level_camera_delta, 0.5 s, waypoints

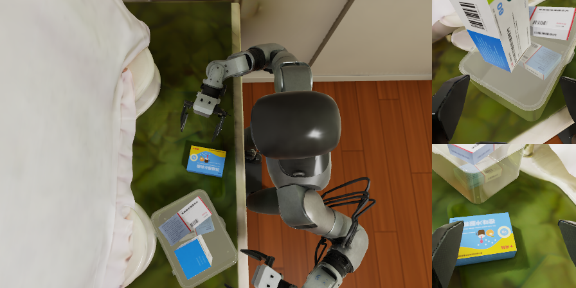R -50 800 210, -31 44 -84, -94 -4 33, 82. L 51 778 -135, -83 43 35, 47 22 85, 82. Camera 945, 0 98 22, 100 0 0

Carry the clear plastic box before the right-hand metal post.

R497505468507489505500 L506512499493503501500
